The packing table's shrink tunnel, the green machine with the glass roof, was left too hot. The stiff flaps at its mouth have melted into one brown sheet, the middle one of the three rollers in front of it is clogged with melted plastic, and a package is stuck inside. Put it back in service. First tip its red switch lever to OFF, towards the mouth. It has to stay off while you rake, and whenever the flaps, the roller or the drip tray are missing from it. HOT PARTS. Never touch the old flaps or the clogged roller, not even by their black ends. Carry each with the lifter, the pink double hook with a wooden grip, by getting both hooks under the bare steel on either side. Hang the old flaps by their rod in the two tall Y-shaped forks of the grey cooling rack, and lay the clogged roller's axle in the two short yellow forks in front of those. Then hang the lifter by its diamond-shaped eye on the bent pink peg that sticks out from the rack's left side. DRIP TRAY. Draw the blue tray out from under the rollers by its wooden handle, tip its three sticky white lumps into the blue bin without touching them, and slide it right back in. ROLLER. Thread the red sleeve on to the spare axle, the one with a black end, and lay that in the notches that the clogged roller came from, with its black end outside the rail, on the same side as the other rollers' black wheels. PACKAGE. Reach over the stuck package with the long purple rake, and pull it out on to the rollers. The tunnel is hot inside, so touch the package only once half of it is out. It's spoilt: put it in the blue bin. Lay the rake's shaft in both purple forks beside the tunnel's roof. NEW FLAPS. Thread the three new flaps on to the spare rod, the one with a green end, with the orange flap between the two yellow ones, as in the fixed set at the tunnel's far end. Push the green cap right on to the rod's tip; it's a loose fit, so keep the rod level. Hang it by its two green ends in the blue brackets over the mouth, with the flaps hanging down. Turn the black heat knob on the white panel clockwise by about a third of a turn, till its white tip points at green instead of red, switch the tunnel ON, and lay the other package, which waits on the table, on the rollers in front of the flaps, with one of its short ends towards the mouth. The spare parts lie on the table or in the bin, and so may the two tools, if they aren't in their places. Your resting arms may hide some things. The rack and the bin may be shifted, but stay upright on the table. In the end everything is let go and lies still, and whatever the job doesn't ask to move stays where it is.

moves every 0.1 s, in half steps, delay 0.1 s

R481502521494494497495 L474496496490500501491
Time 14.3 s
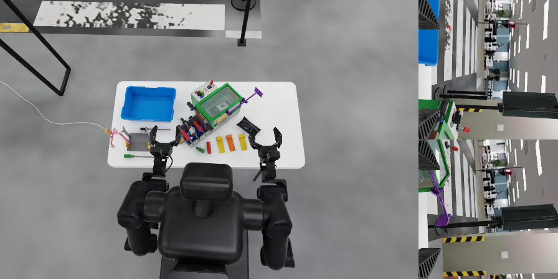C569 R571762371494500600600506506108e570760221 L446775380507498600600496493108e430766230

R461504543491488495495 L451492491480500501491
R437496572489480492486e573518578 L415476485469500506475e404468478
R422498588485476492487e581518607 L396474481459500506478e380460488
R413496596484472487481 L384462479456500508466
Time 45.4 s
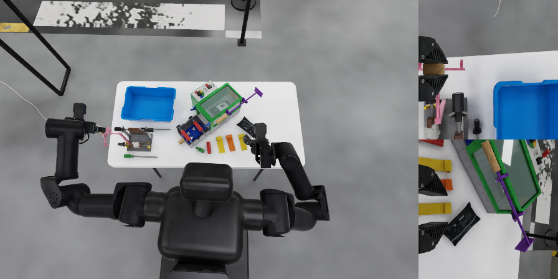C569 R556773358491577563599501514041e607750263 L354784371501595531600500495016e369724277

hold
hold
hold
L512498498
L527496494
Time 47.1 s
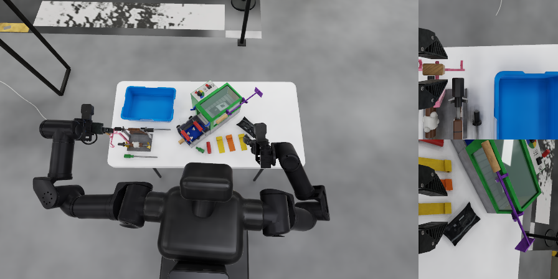C569 R556773358491577563599501514041e607750263 L362786370500595531600501496036e367718275

hold
hold
hold
hold
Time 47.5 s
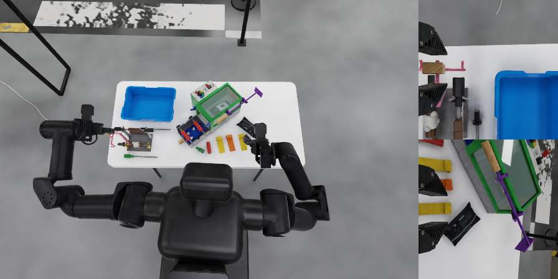C569 R556773358491577563599501514041e607750263 L363786370501595531600500496044e367718275

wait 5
L499470490
L501442482
L512424475504504501500
L519426466506506499500
L543448458510512498500
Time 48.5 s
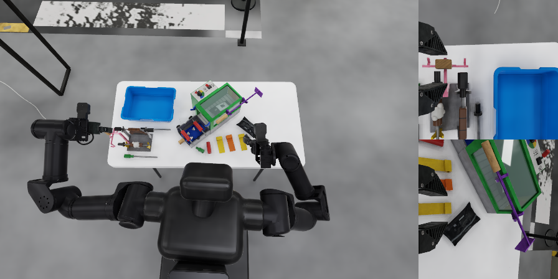C569 R556773358491577563599501514041e607750263 L366773365504594534600498494044e366716270

L564470453513518496500
L592500455517524492500
L608514465522528491500
L621536475522530489500e519528414
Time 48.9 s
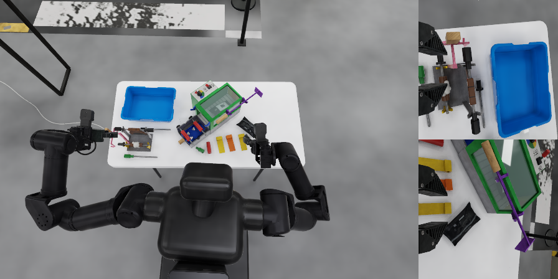C569 R556773358491577563599501514041e607750263 L383770358515589544597495478044e367719256

L619548485522532489500e518512422
L616564481520530491500
L620568483518530488500
L621568486518530487500
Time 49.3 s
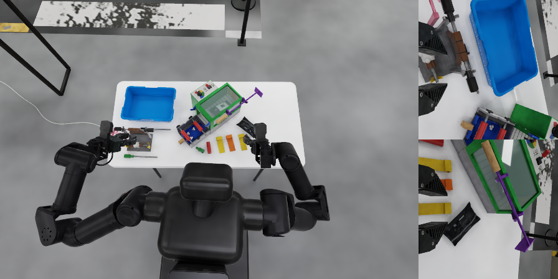C569 R556773358491577563599501514041e607750263 L403778358529580553591494459044e370724245

L619570487518530487500
L619574487516528486500
L614576493516528488500
L607584502516526490500
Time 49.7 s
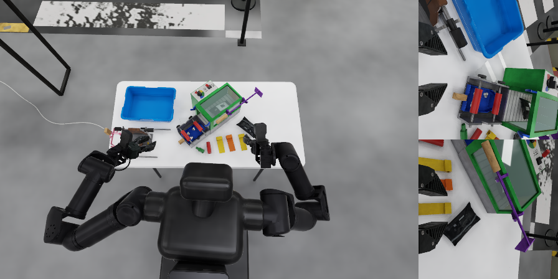C569 R556773358491577563599501514041e607750263 L429792358548567557578496438044e373729244

L602590509516524490500
L588596519514522490500
L577596526511520492500
L561580525509514493500
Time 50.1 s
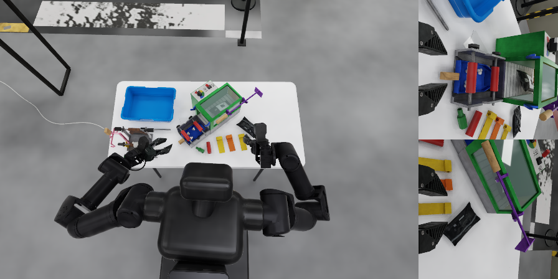C569 R556773358491577563599501514041e607750263 L446807361560557555568499427044e374736253

L553562524507510493500
L528532514505506497500
L509512507
hold
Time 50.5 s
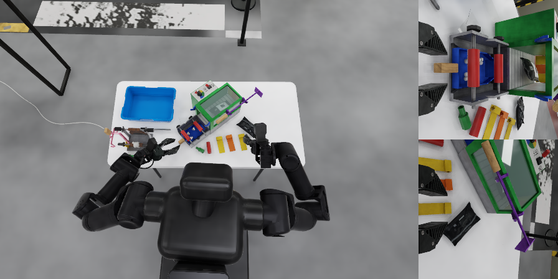C569 R556773358491577563599501514041e607750263 L454817364566553553563500423044e381747259

hold
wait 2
L511510508
L523516520
L529520524
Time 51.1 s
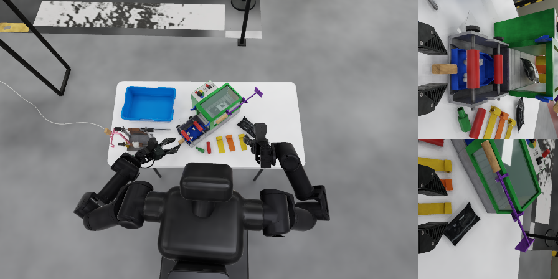C569 R556773358491577563599501514041e607750263 L456819366566553554563500422044e383749260

L527520524
L521518519
L520516517
L512512512
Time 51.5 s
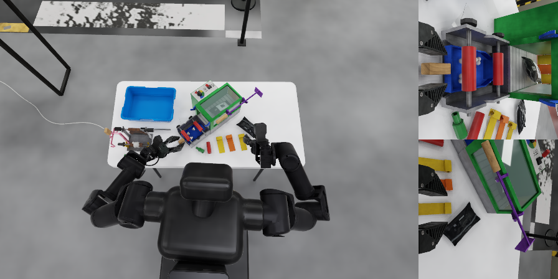C569 R556773358491577563599501514041e607750263 L461822370566553554563500422044e387754263

L509508507
L503504505498500500460
L502502500498500500460
L500502500500500500465
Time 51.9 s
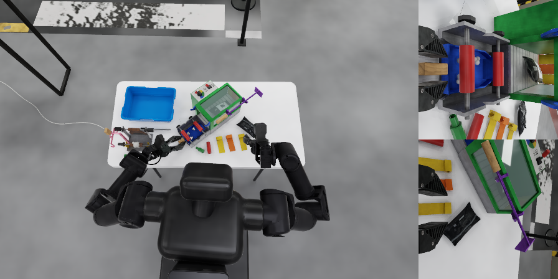C569 R556773358491577563599501514041e607750263 L462823371566553553563500422018e389755265

L500502500500500500484
L500502500500500500483
L500502500500500500483
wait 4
L482496485
L464492470
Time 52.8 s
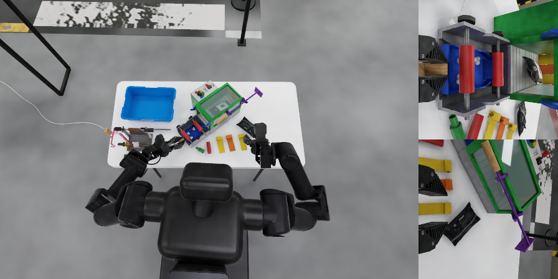C569 R556773358491577563599501514041e607750263 L461823370566553553563500422018e387754263

L442492455
L433494446
L428494443
L429492445
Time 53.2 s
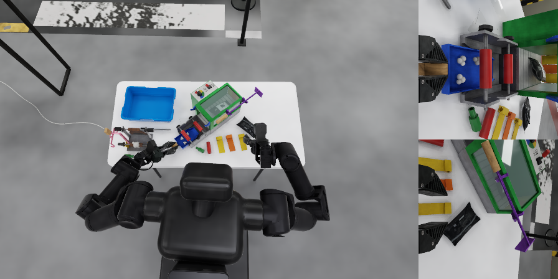C569 R556773358491577563599501514041e607750263 L449823360566553553563499422018e382747256

L429494445
L427496445
L433490450
L440484455
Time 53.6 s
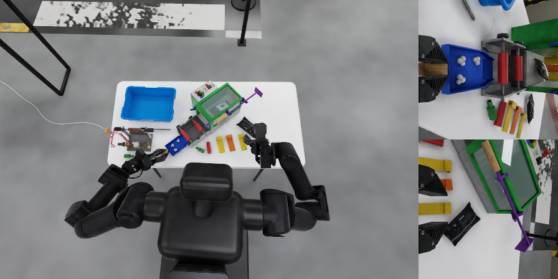C569 R556773358491577563599501514041e607750263 L437822350566553553563499422018e377740250

L456462467502492500490
L467444477500484500490
L488428488500474498490
L495426493502466500490
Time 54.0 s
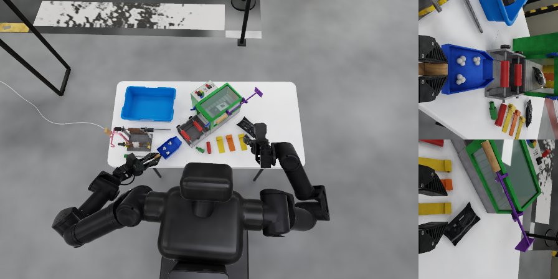C569 R556773358491577563599501514041e607750263 L427814344559554560572500431018e374730241

L513434510502462498490
L524442532502460498490
L538452556502460498490
L548458570503462496490
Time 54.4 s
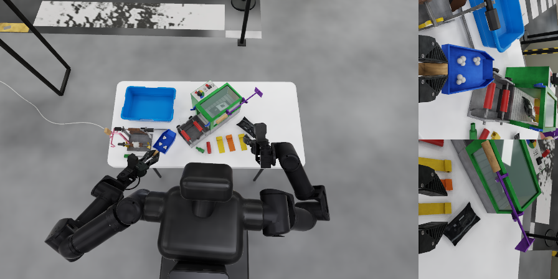C569 R556773358491577563599501514041e607750263 L429805349537555575590501456018e376728234

L559464581505464497490
L562468590505462497490
L561472592505462497490
L557470593505462497490
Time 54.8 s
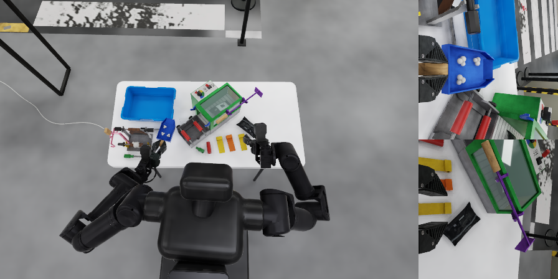C569 R556773358491577563599501514041e607750263 L437803365513555583599501484018e384743241

L541472589505462497490
L530474587505462497490
L507484578505460497490
L493488572505460497490
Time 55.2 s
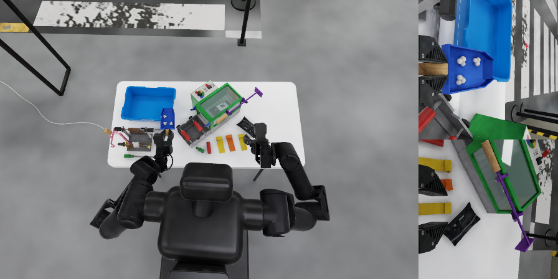C569 R556773358491577563599501514041e607750263 L441801379492554584600501509018e398761251

L481494560502464498490
L480494556502468500490
L485494532502480500490
L498492514502494498490
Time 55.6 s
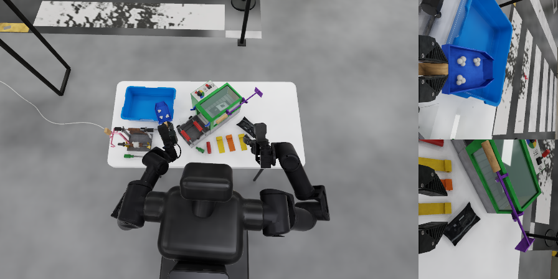C569 R556773358491577563599501514041e607750263 L438801389472554580595501533018e413770260

L497494504
L497494504
L498494502
L498492502
L498494502
L498496502
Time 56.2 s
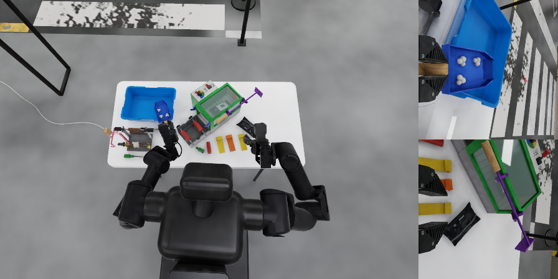C569 R556773358491577563599501514041e607750263 L438800390472554580594500534018e414770261

hold
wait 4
L499492504486500496490
L497484506475500490490
L493464517473498490490
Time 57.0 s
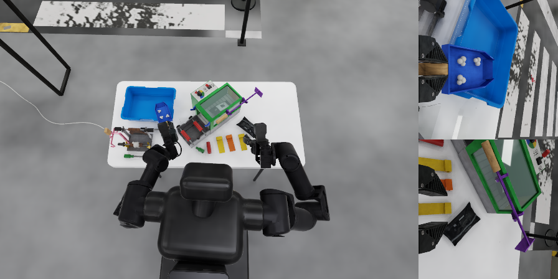C569 R556773358491577563599501514041e607750263 L439800389474563574594500533018e416771266

L489464519471498490490
L491466521471500488490e527494593
L486468524471498488490e520484598
L488474527469498489490
